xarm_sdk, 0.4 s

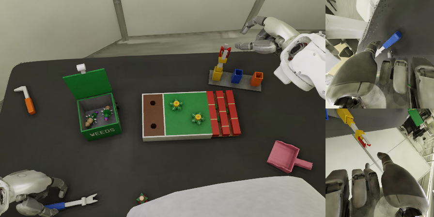R 658 -178 228, 38 60 -70, -86 52 -2, 41, tips -53 -65 199, -49 -115 199, -28 -73 100, -8 -77 94, 10 -85 84. L 259 365 32, -36 -27 -89, 93 -10 -34, 34, tips -51 71 195, -49 114 193, -28 77 99, -7 79 94, 11 86 83. Camera 174 71 766, 45 -2 -89, -4 -100 0
right.set_servo_cartesian([657.9, -177.9, 227.7, -178.6, 45.2, -120.1])
right.set_gripper_position(366)
right.move_thumb(-52.5, -65.2, 199.2)
right.move_index(-49.1, -114.7, 199.2)
right.move_middle(-28.3, -73.3, 99.7)
right.move_ring(-8.3, -77.2, 94.0)
right.move_little(10.2, -84.5, 83.9)
left.set_servo_cartesian([259.2, 365.5, 31.5, -159.1, 17.0, 90.2])
left.set_gripper_position(305)
left.move_thumb(-51.0, 71.0, 195.2)
left.move_index(-49.1, 113.7, 193.3)
left.move_middle(-28.2, 76.7, 99.2)
left.move_ring(-7.5, 79.2, 93.9)
left.move_little(11.1, 85.5, 83.4)

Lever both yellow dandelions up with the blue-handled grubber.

right.set_servo_cartesian([657.9, -177.9, 227.7, -178.5, 45.3, -120.0])
right.set_gripper_position(392)
right.move_index(-49.0, -114.4, 199.2)
left.set_servo_cartesian([252.9, 361.5, 18.3, -159.2, 17.0, 90.2])
left.set_gripper_position(260)
left.move_thumb(-50.0, 73.0, 194.6)
